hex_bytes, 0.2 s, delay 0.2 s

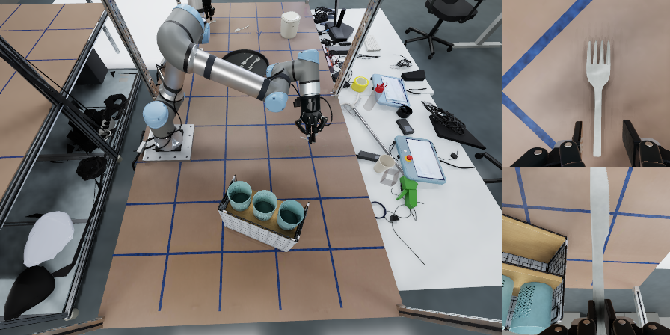R 248 712 518, 13 71 -70, 99 -2 16, 11. L -346 972 1947, 0 100 0, 76 0 -65, 40. Camera 1022, 0 88 48, 100 0 0

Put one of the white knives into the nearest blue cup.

5F05EE91D8CD755889FF88008008008008008008CB
